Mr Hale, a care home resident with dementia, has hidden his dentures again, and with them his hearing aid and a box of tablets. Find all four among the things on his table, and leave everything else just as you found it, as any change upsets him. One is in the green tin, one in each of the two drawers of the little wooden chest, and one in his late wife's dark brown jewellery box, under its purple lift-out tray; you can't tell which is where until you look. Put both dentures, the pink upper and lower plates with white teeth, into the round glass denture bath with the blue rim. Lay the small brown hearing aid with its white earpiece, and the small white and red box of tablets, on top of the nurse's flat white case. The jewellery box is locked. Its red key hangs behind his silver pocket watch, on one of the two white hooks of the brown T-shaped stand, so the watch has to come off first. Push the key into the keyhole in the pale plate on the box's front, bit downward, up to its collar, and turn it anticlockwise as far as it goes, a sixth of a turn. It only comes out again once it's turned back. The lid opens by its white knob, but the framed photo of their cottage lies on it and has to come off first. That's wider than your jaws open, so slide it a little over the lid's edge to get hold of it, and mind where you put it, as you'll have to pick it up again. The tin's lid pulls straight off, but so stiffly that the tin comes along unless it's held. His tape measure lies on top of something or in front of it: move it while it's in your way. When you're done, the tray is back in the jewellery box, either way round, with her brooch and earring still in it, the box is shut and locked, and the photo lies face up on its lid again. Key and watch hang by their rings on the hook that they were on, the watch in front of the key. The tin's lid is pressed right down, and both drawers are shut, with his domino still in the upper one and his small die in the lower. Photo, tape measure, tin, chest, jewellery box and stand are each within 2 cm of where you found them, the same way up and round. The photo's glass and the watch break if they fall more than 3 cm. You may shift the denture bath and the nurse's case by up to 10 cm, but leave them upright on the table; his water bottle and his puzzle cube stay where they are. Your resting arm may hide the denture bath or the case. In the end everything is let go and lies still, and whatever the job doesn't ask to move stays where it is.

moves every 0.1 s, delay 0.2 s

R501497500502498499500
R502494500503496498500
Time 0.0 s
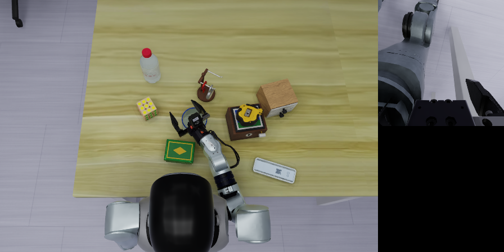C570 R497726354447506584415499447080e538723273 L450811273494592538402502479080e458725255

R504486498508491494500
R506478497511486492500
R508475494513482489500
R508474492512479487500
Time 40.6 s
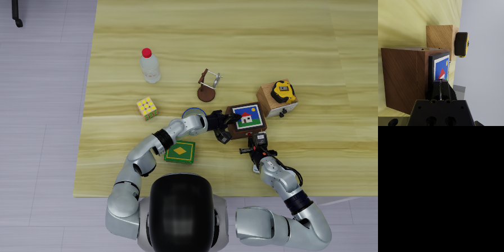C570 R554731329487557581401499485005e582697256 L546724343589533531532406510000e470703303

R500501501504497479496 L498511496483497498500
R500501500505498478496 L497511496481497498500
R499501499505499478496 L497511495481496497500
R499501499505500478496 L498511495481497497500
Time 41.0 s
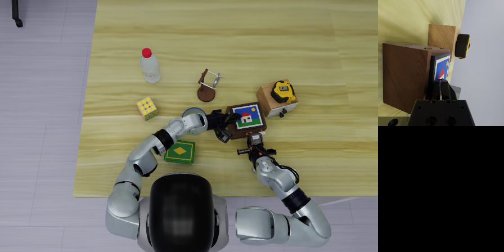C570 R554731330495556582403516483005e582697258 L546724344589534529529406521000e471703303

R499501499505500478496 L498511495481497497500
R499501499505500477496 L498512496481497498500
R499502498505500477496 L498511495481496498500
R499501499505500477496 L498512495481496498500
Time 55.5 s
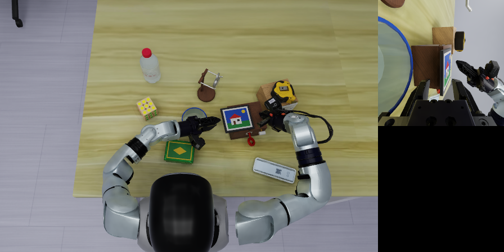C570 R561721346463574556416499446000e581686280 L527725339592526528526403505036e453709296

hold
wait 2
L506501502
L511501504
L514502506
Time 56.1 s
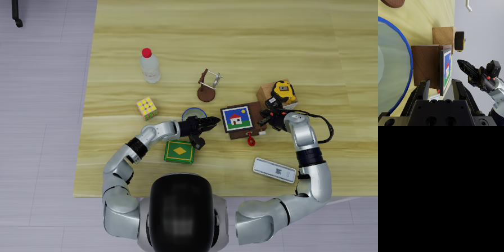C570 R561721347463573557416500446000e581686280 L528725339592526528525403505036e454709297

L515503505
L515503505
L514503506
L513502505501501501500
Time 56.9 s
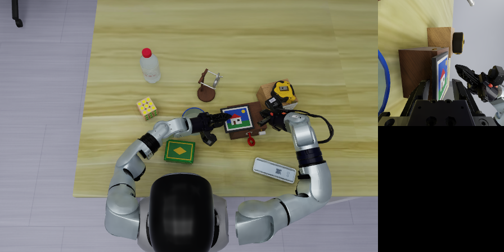C570 R561721347463573557416500446000e581686280 L537725342593525529524403505036e462707300

L504487500
L503489500
L502493500
L502496500
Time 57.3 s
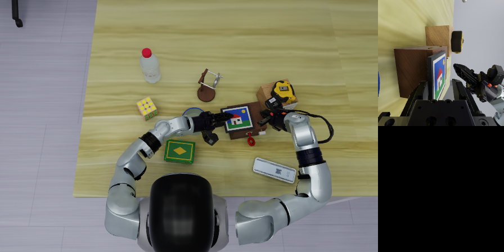C570 R561721347463573557416500446000e581686280 L538723342592526528526404505036e462706300

L502496500
L501497501
L501497501
L501498501
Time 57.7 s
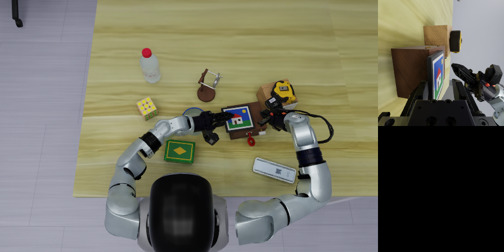C570 R561721347463573557416500446000e581686280 L538722342593526528526403504036e462706301

hold
hold
L500499500500500500465
L500500500500500500465
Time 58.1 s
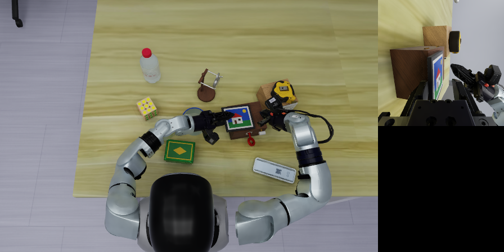C570 R561721347463573557416500446000e581686280 L538722342593526528526403504036e462706301

L501500499500500500478
L501500499500500500495
L500501499500500501495
L500501500500500500495
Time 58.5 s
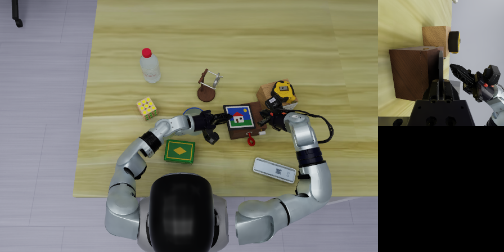C570 R561721347463573557416500446000e581686280 L538721342593525528525403504006e462706301

hold
hold
hold
hold
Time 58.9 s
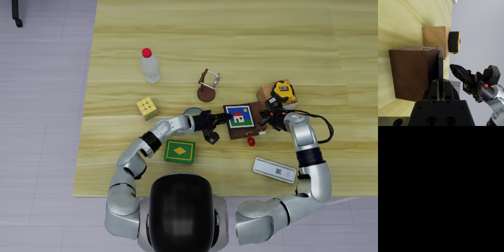C570 R561721347463573557416500446000e581686280 L538721342593525528525403504006e462706301

R501498499501500501536 L498495499
R503496498502500501536 L495489498
R503491496505500502526 L494484497
R502485495508499502508 L494481498
R499482495511499502500 L495485498499499498495
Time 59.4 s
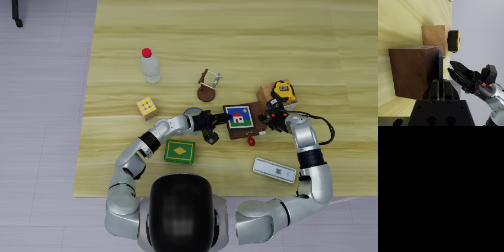C570 R563721346464573558415501447032e582686278 L537720342592526528526404504006e461706301

R497480496513498503500 L495489498498498496495
R494481497513498503500 L489488500497495493495
R494481498514499503500 L483485502497493490495
R493483498514500503500 L472480505498489488495
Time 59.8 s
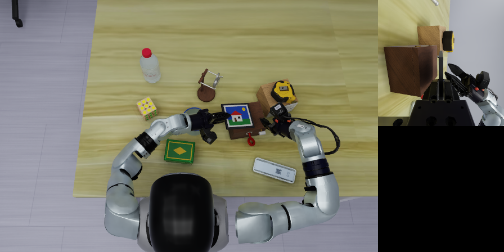C570 R564718343464567564416506447036e584685271 L535716341593525529524403505006e458707299

R494484497514501504500 L464477508499487488495
R494486497513503504500 L454476510500484489495
R495487497513505505500 L449475510501483491495
R497491495512507506500 L443476509503482494495
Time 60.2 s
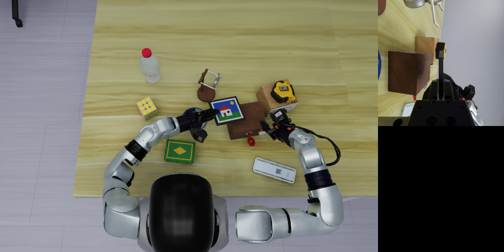C570 R563716340464557574415512449036e586686263 L522711344589514543510401512006e450711293

R499493493511508507500 L440476508504481497495
R501497491509510507500 L437478504504480500495
R502500490508512507500 L436479501504479501495
R503505487506513508500 L436480496503479503495
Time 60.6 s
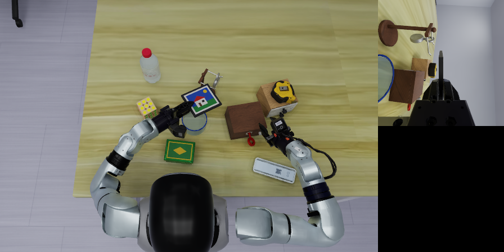C570 R563716336469547583409512459036e585689256 L501705348577510563504401511006e441712284

R504508485504514508500 L437480494502478505495
R503509486502512507500 L444482490501480505495
R501509486500511506500 L450486489499481505495
R500507490499507504500 L462491489498485504495
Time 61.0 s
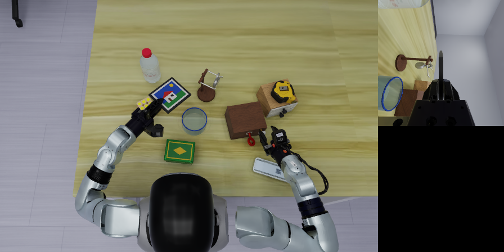C570 R564720331479541589403504475036e583693248 L479700347557512581506401511006e433711274

R499506492499505504500 L470494490497487503495
R499503496499503503500 L480497493497492502495
R499502497 L487499495498494501495
R499502498 L493500498499497501495
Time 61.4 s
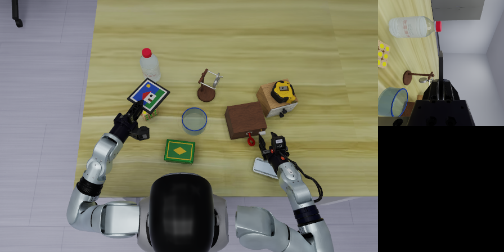C570 R564722328484541590402500482036e581695245 L468697344543517589508401514006e430710267

R499502497 L496502499
R499502497 L497502500
R499502498 L497502500
L497503500
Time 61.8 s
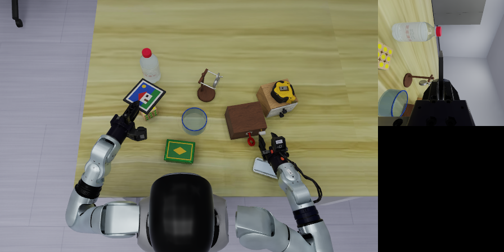C570 R564722328484541590402500482036e581695245 L467697343542517589507401515006e430710266

L497503500
L498502500
hold
hold
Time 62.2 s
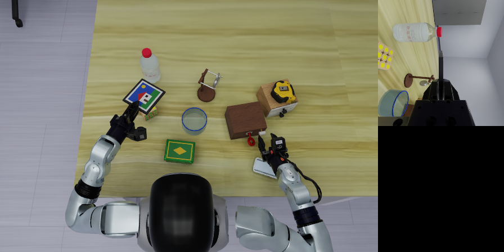C570 R564723328484541590402499483036e581696245 L466697343542517589508402515006e429710266

hold
R499504503
R498509507
R498513510
R499515510
R498515509
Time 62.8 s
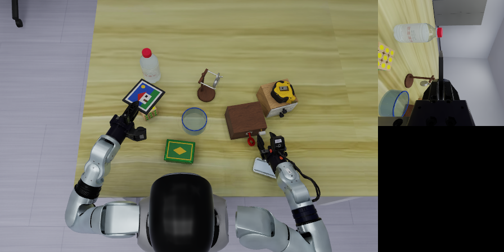C570 R563724330483541590402498483036e581697246 L466697343541518589508402516006e429710266

R498515509
R498510506
R499506503
R500502500
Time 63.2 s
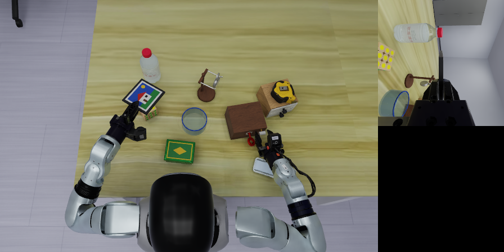C570 R563729333484541590401498484036e580701249 L466697343541518589508402516006e429710266

hold
hold
hold
R499500501501499499473
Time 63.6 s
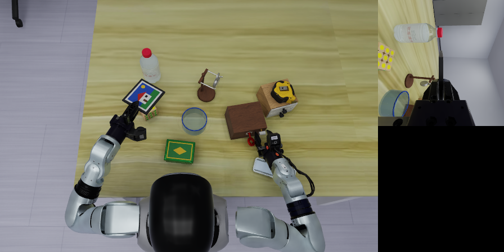C570 R563729333484542590401498484036e580701250 L466697343541518589508402516006e429710266

R499500501501499499473
R500500500501500499485
R500499500500500500491
R500500500500500500491
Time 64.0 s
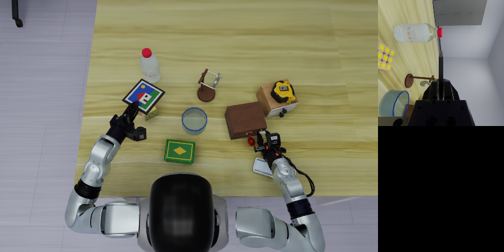C570 R563729333484541590402499483020e580701250 L466697343541518589508402516006e429710266

R499500500500500500491
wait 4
R499490502502500500490
R499480503503500500490
R498471506504499501490
R498469508505499501490
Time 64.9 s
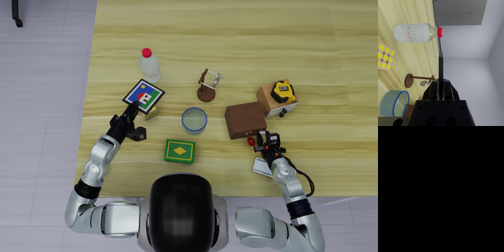C570 R563728333484541590401500483020e580701250 L466697343541518589508402516006e429710266

R498471511505500501490
R498472512505500501490
R498474514504500502490
R498477515503500501490
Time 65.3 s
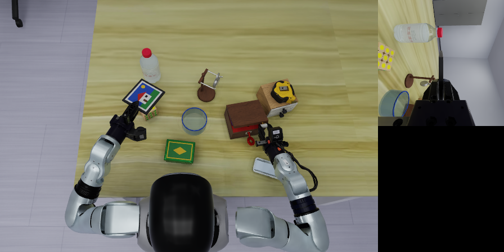C570 R562717337483535592402501482020e582698253 L466697343541518589508402516006e429710266

R498478518504501501490
R498481519503501501490
R498484521503501501490
R497486522503500501490
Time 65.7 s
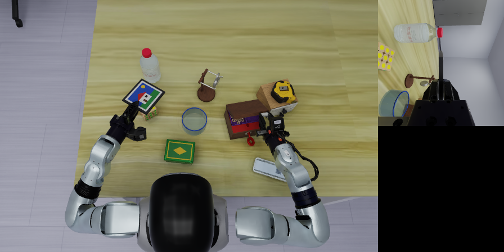C570 R560709344483529594402501482020e582698259 L466697343541518589508402516006e429710266

R497488524503501501490
R497490525503501502490
R496492526504501502490
R497494527504500501490
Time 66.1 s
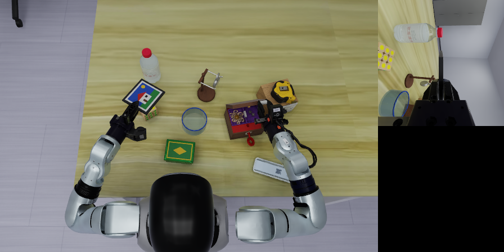C570 R559704351483526595402500482020e581698266 L466697343541518589508402516006e429710266

R496496528505500501490
R496498528505500501490
R497501528505501501490
R497503528504501501490
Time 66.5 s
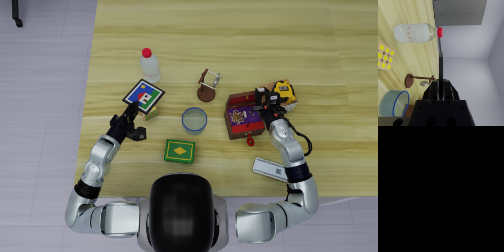C570 R557703360483521596402500482020e578700275 L466697343541518589508402516006e429710266

R499502518
R501501508
R502499502
R502499502
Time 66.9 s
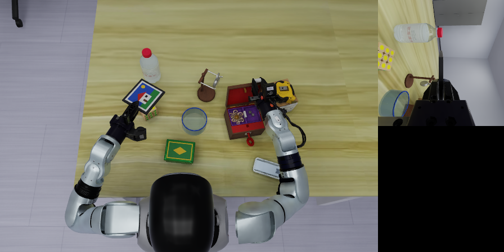C570 R556704368483517597402499483020e575701281 L466697343541518589508402516006e429709266

R502499502
R502499501
hold
hold
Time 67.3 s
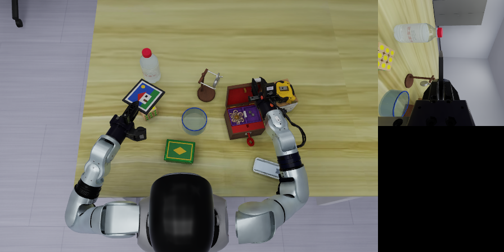C570 R556704368482517597402499482020e575701281 L466697343541518589508402516006e429709266

hold
R501499501500500499518
R501499501500500499518
R500499500501500500512
hold
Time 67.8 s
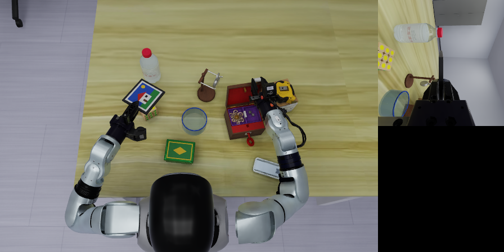C570 R557704368483517597402500483034e575701281 L466697343541518589508402516006e429709266

hold
hold
hold
R501495493
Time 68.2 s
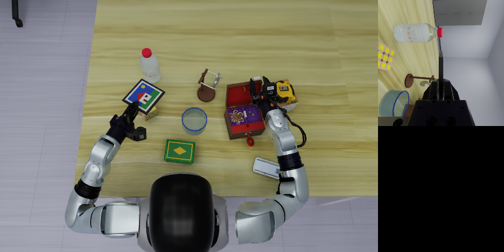C570 R557703368483517597402500483036e575701281 L466697343541518589508402516006e429709266

R503490486
R504485482
R503483481
R500490486498499502485
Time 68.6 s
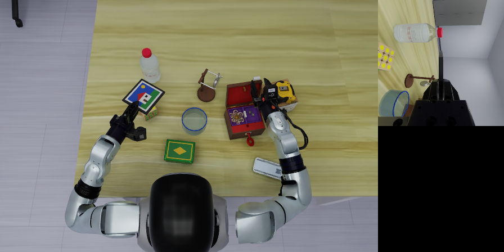C570 R557702365483517597402501483036e576701279 L466697343541518589508402516006e429709266

R498497491496499502485
R495507492492499502491
R494513489489500502500
R493518485484500501500
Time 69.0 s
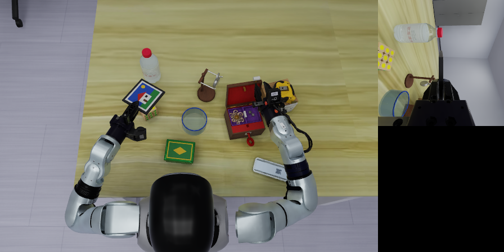C570 R557699361482519596402499481022e579699276 L466697343541518589508402516006e429709266

R493524483480500500500
R495529482477501498500
R495532481476501497500
R495534480477500494500
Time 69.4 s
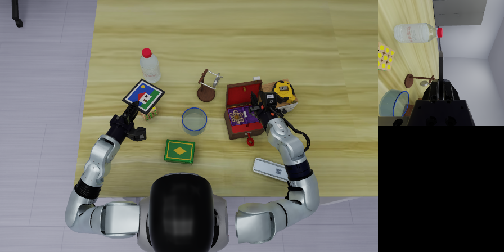C570 R554706356482539590402495483022e579697276 L466697343541518589508402516006e429709266

R496534480478500493500
R496529482481499493500
R495525483484498494500
R495518487488498496500
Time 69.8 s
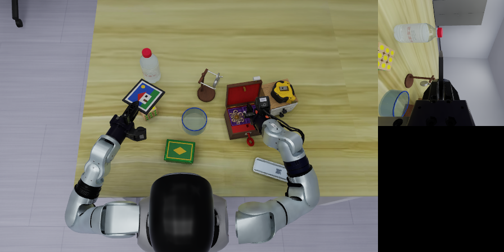C570 R553715350486559580401497485021e579696279 L466697343541518589508402516006e429709266

R496513491492498498500
R497507495495499499500
R498504497
R498503498
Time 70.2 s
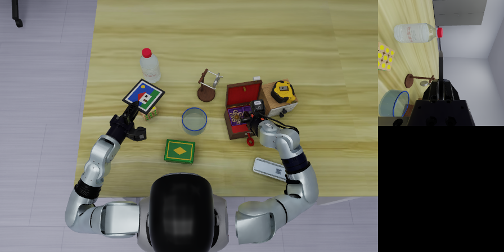C570 R552720347488568572401500483021e578695280 L466697343541518589508402516006e429709266

R499502499
R499502499
R499502499
hold
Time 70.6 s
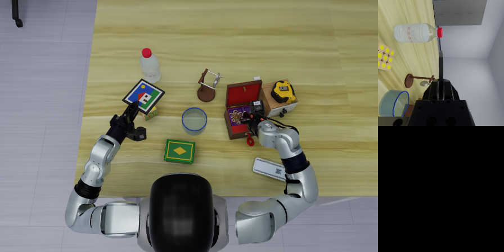C570 R552721346488570571401500483021e578695281 L466697343541518589508402516006e429709266

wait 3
R499505502
R498511503
R499514505
R501516506
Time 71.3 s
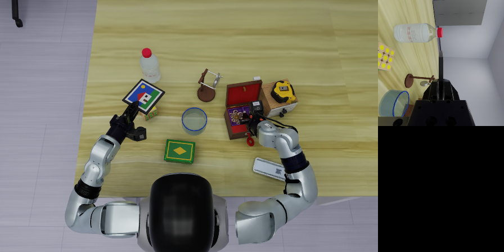C570 R551722346487570570402499482021e577696281 L466697343541518589508402516006e429709266

R501516506
R501517506
R502511504
R502506502
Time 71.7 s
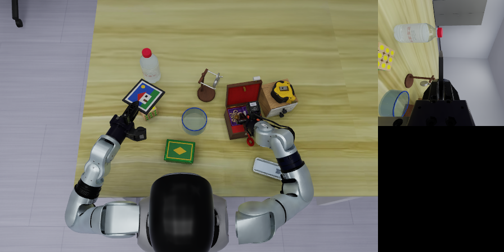C570 R550728348487570570402499482021e576698281 L466697343541518589508402516006e429709266

R502502500
R502501500
hold
R501500500501500500479
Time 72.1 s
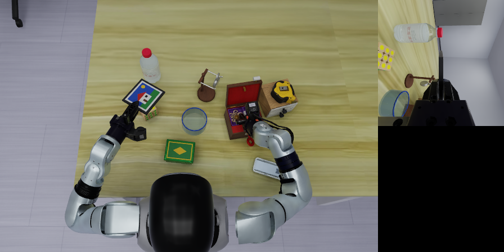C570 R550729349487570570402499483021e576699281 L466697343541518589508402516006e429709266

R501500500501500500479
R501500500501500500492
hold
hold
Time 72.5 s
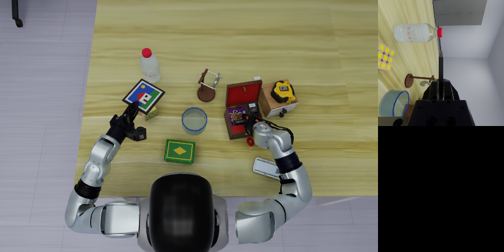C570 R550730349487570570402499483006e576699281 L466697343541518589508402516006e429709266

hold
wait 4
R500495500
R500490500
R499486500
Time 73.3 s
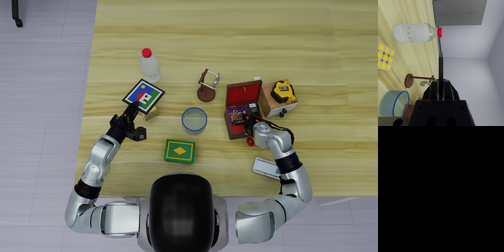C570 R550730349487570571401500483006e576699281 L466697343541518589508402516006e429709266

R497484501
R497481501
R497477500
R500482498
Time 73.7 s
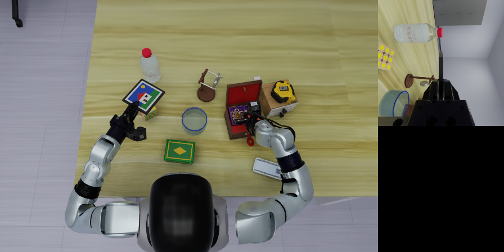C570 R551726349488570570401500483006e576698281 L466697343541518589508402516006e429709266

R503489497
R510490494
R516489491
R519488489
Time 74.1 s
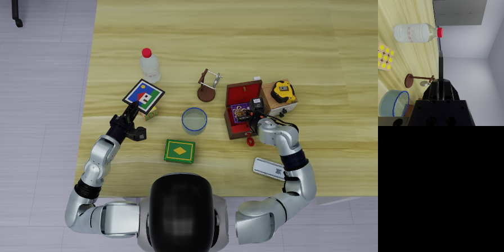C570 R552721348489570571401501484006e578695282 L466697343541518589508402516006e429709266

R520487490
R519487492
R518488494e506494491
R518490497e504495492
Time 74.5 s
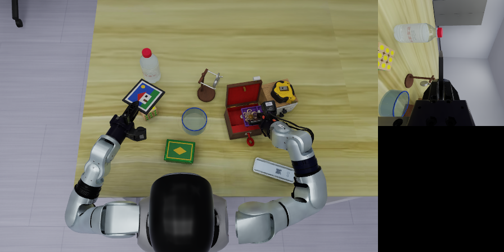C570 R561717343488570570401500483006e582691276 L466697343541518589508402516006e429709266

R519492498
R521495498
R522498498
R524500498
